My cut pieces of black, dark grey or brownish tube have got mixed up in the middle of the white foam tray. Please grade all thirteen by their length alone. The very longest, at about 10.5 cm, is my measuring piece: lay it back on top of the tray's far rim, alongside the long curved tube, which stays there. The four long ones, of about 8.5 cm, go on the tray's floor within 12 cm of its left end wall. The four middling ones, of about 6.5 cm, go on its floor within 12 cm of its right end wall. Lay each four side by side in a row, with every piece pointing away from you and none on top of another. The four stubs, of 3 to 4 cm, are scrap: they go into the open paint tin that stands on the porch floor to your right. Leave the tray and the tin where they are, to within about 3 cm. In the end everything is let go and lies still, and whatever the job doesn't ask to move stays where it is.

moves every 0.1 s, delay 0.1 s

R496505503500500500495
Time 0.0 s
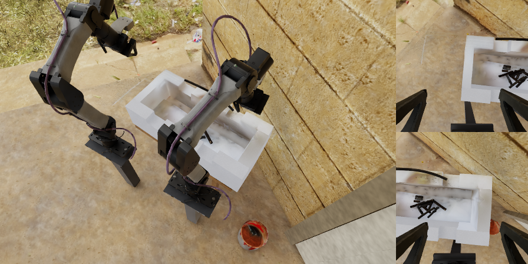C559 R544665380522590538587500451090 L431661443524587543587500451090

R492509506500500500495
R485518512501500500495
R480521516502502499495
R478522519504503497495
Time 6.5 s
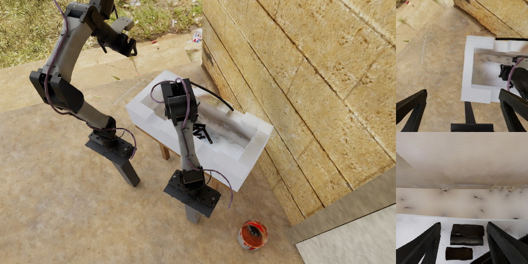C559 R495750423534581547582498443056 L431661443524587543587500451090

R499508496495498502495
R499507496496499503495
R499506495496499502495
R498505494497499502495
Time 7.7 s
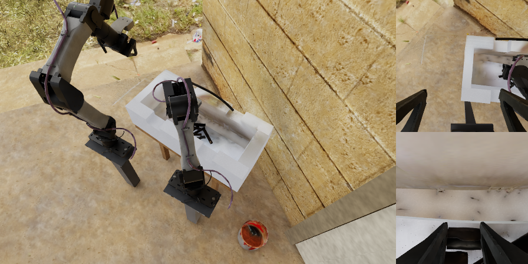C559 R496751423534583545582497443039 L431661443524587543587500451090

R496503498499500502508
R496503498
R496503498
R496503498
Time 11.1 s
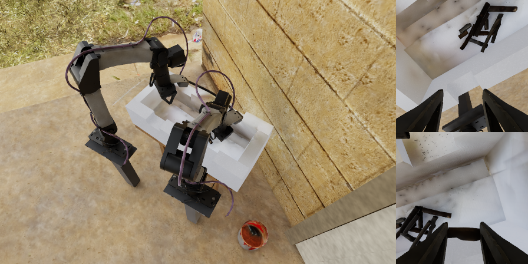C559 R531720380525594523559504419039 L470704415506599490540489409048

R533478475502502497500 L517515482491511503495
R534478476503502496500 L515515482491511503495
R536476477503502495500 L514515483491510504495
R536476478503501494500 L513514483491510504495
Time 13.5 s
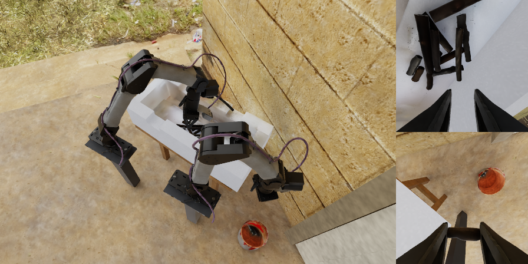C559 R566740323507599509518508402039 L491731400484594469507470405028

R518528467492504493500 L495509491495501504500
R518529467492502493500 L494508492495501504500
R518529468492501493500 L494506492495501503500
R517530468492500493500 L493506491495501504500
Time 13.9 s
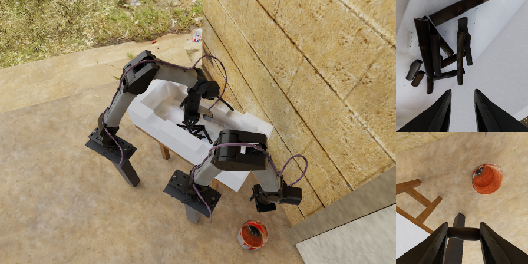C559 R566752316505600508512507401039 L492733400484594469506470405028

R517531470492499492500 L491506491495501505500
R517532471492498492500 L490507490495501505500
R518531472492498491500 L490507490495501505500
R518532473492498492500 L489506490495501505500
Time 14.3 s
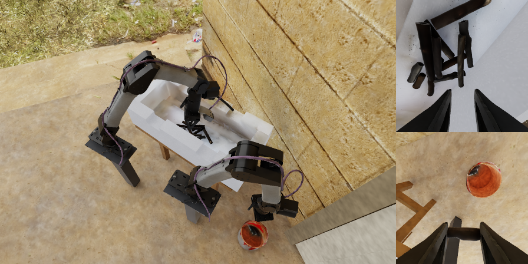C559 R566765310505600507510507401039 L492734400486594469506470405028

R520533473492498491500 L488505490495501506500
R522532473492497491500 L488505490495501506500
R524533474492497490500 L488504490495501506500
R525533476492497490500 L488504490495501506500
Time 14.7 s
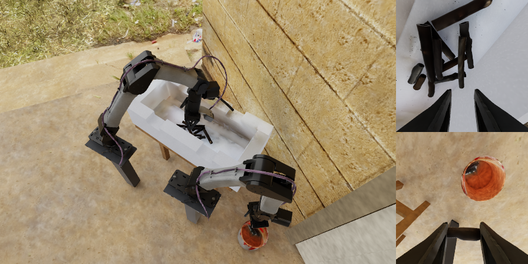C559 R565779307504600508510507401039 L493734401486594470506470405028

R524532477492498491500 L488504490495501506500
R523533480493498491500 L490502492496501505500
R522532481493498492500 L493500494497500504500
R521529482493498492500 L496498497
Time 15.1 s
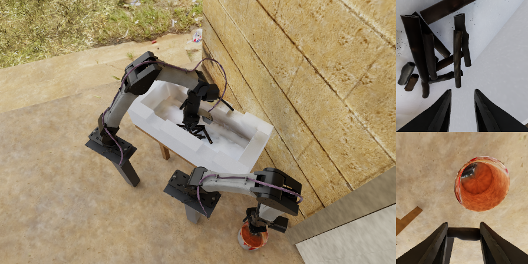C559 R566792304505600507511506401039 L491735398482592466506467406028

R520520484493498492500 L498498499
R519514485493499493500
R519511485493499493500
R518511486494499494500
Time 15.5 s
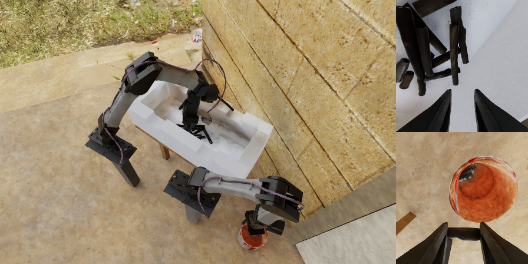C559 R566802303507600506511506401039 L489735398480592465507466406028

R515509487494499494500 L501500501
R514506487494499495500 L502500501
R514504487494499495500
R515504487494499495500
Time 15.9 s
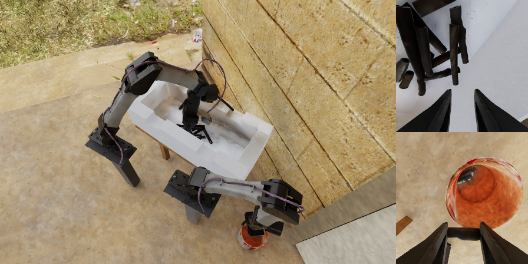C559 R567806303508600506511505401039 L489735398480592465507466406028

R514504487494499495500 L501500501
R512505488494499496500
R512502488494499496500
R512499488494499496500
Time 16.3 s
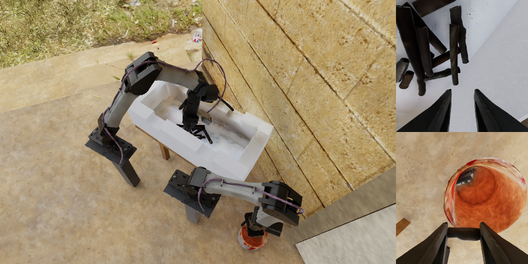C559 R567809303508599506511505401039 L489735398480592465507466406028

R513496487494499496500
R513495487494499495500
R513495487494499495500
R511496489495499496500
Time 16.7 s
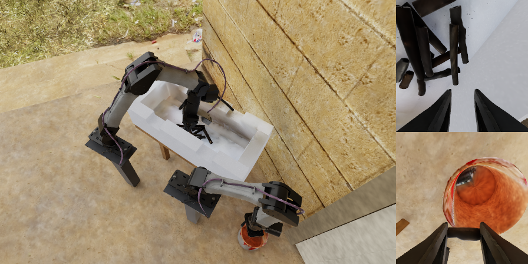C559 R568809303509599505512504401039 L489735398480592465507466406028

R508496491496500498500
R506496494497500498500
R506496496
R505496497
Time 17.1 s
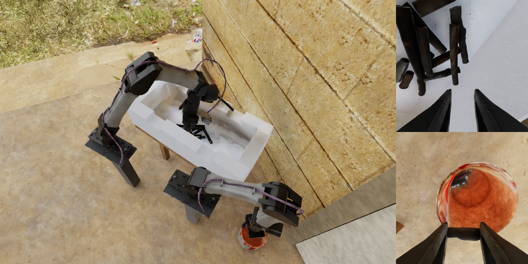C559 R569809301510599502512500401039 L489735398480592465507466406028

R504496499
R503497499
R503497500
R503497500
R502498500
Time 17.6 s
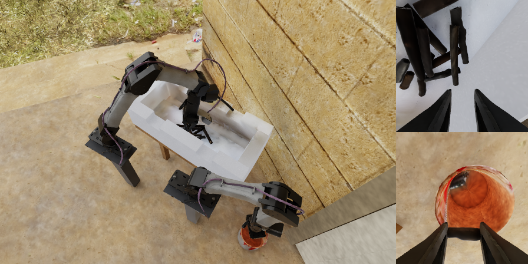C559 R570809300511599501512499401039 L490735398480592465507466406028

hold
hold
R498500501
R498500501
hold
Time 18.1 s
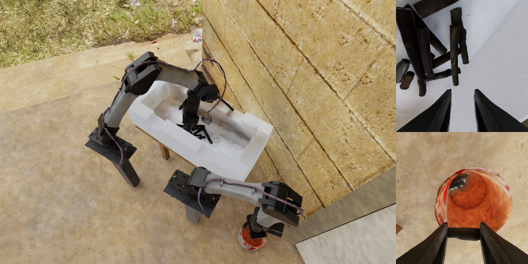C559 R570808300512599501512499401039 L490735398481592465507466406028

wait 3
R503504498 L501500501
R506508496 L502500501
R510513494 L505502500500500498500
R508518494501501501500 L508503500500500497500
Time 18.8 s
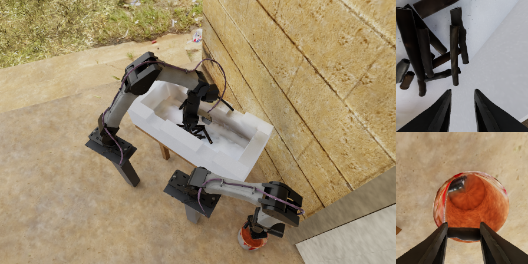C559 R573808298514599500512498401039 L490735398481592465507466406028

R499524497502501504500 L512505500499499494500
R489529500503501506500 L514506499499499492500
R486530503504501507500 L516508498498498491500
R487529503504501506500 L516509497497498490500
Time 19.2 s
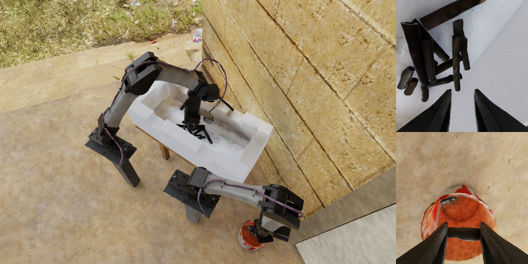C559 R579811295517599499510497401039 L493736398486593466505466406028

R488528504503501505500 L516508497497498490500
R488527505503501504500 L516508497497498490500
R486527507503500505500 L516507497497498490500
R485527507503500505500 L515507497497498490500
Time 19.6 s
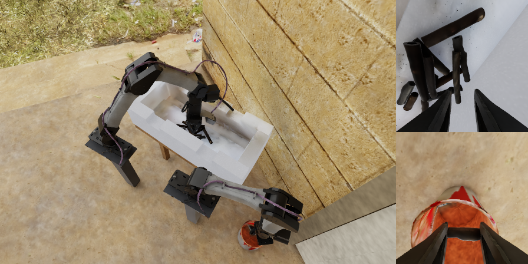C559 R580816294516599499510497400039 L496739398494593464504464407028

R485526507503500504500 L513507498497498491500
R485526507503500504500 L513506498497498491500
R485525508503500504500 L511506499498498493500
R486524508503500503500 L509507500498498494500
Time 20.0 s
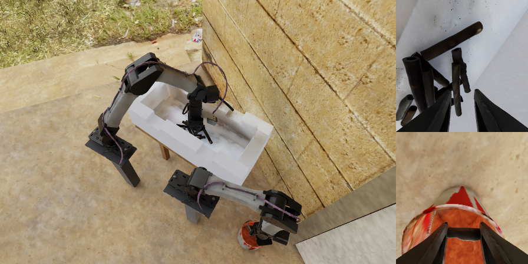C559 R580821294515599499509498400039 L499741397500593463502463407028

R486523508502500503500 L506509500498498496500
R486522507502500503500 L504511500498498497500
R486522507502500503500 L502513499
R488521507502500503500 L501514497
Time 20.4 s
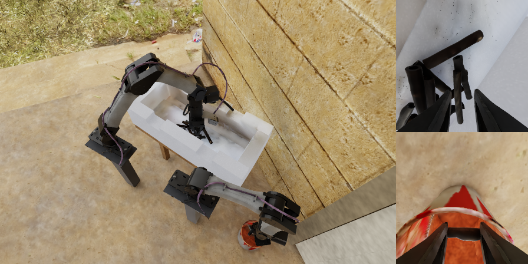C559 R579824294513599500509499400039 L501743397505593463501463407028

R489519506502500503500 L500515496
R489518506 L500514495
R489517506 L500512495
R489517506 L500511495
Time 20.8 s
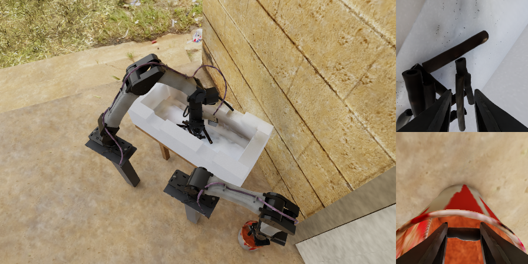C559 R579826294513599500509499400039 L501745397505593463501463407028

R489517506 L500510496
R489516506 L499509496
R489515506 L499508495
R489514506 L498508495
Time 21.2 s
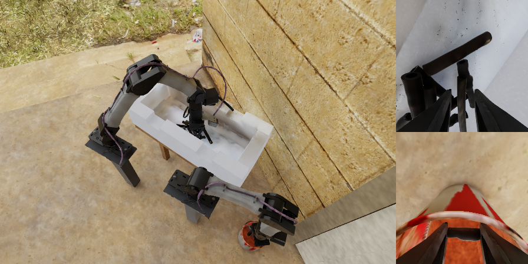C559 R579828294513599500509499400039 L502747397506593463502463407028

R489514506 L499507495
R489513506 L499507495
R489513506502500502514 L499506495498500501495
R490511506501500501511 L499506495498500501495
